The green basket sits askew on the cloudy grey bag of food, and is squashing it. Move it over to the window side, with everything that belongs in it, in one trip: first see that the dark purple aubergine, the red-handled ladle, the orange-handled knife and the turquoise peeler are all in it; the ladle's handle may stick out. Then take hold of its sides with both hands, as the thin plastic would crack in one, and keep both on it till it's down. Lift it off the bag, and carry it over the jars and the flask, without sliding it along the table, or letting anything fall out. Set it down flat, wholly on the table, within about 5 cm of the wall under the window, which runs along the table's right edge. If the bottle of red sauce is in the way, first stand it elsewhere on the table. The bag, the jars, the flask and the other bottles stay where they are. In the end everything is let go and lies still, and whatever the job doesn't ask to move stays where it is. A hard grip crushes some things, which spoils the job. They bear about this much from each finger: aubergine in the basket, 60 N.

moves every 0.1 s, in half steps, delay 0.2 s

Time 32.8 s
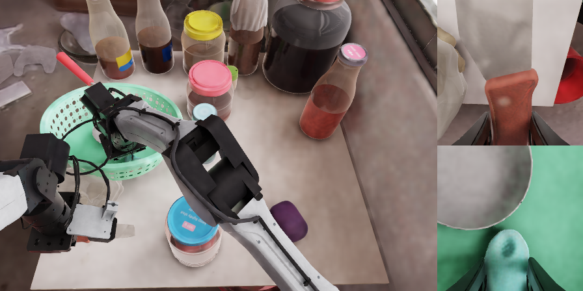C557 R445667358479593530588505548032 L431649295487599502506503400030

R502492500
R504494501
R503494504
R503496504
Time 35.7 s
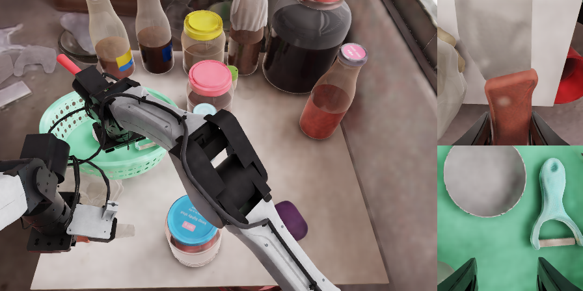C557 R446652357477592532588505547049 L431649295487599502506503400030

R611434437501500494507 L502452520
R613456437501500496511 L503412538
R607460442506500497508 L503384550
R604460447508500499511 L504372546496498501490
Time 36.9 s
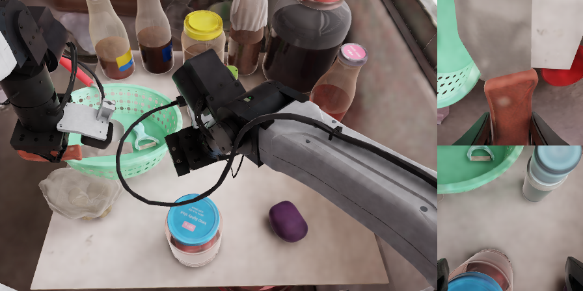C557 R499616326476588542590504543092 L433614324484599496511498401030

R621552441495494493500 L517548605486488513490
R612582455495492493500 L515560595486488513490
R596600468497490494500 L514570587486488511490
R576614484499488496500 L508578555486490511490
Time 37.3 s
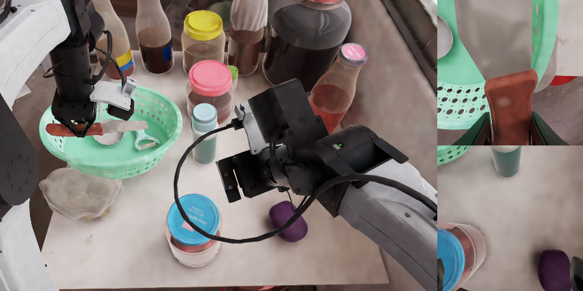C557 R521618316479587544592503539097 L435623343481597486517489402030

R567614498502486500500 L503582530486490511490
R555600510506486501500 L501570496486492511490
R550588517511484502500 L500560488492494510490
R536572520511482502500 L499544486495496507490
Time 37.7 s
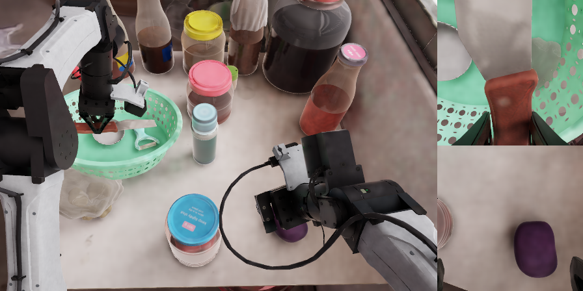C557 R537637310482590541593502537097 L436638353479595477523482404030

R530560519508484501500 L500536488497498507490
R517542517508484501500 L502514500503500506490
R511530514508486501500 L503504504505500505490
R504520509504488501500 L503496504
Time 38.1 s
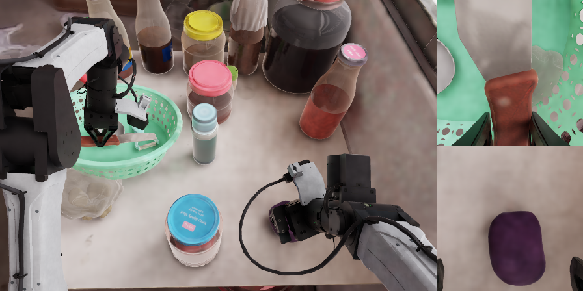C557 R545650310481589542592502538097 L436646350477593472526478406030

R497512507502490502500 L503492504
R494510503498492502500 L502490502
R496512499496494503500 L502488502
R495514497494496503500 L504490499
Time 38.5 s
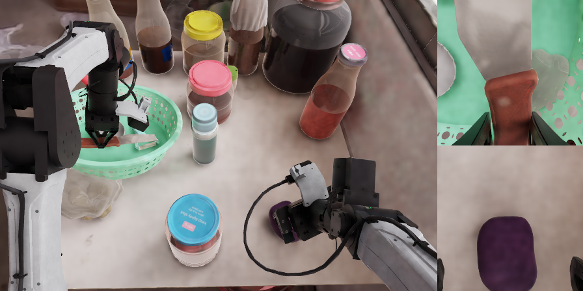C557 R547651312480587545591500541097 L436647350477593473527479406030

R495514495494496503500 L504490499
R495510495496496503500 L502490500
R497506496 L500490502
R500504498 L498490500
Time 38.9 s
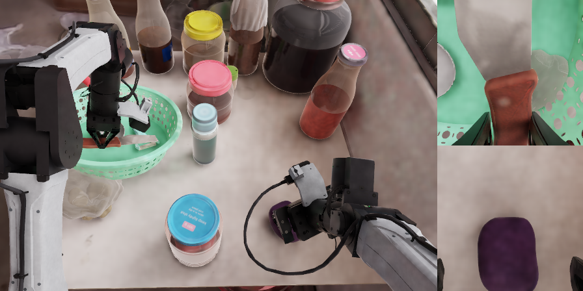C557 R546652312478587544590501543097 L436647350475593473526480406030

L498494500
hold
hold
hold
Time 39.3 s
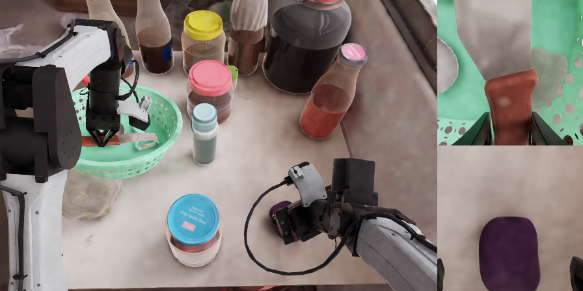C557 R546653312478587543590501544097 L436646350475593474526481405030

hold
R500518500 L496524499
R500534500 L493544497
R500548500498498500500 L491568497
R501546506 L490578502
R503524514508498499500 L492560510
